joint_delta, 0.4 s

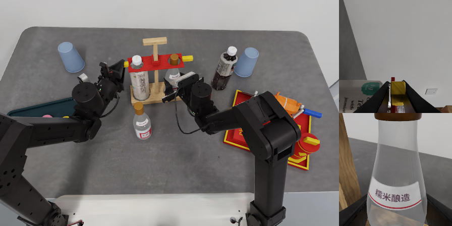R joints 27 120 54 58 -4 -1, 485 -47 97, 84 50 -20, 51 -86 0, 57. L joints -21 102 41 63 1 -89, 458 119 199, 93 -38 0, 0 1 100, 14. Camera -2 -12 747, 46 -3 -89, -1 -100 3

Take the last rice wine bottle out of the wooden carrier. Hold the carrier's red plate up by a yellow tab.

R502501500494502498459 L500493503489500500486
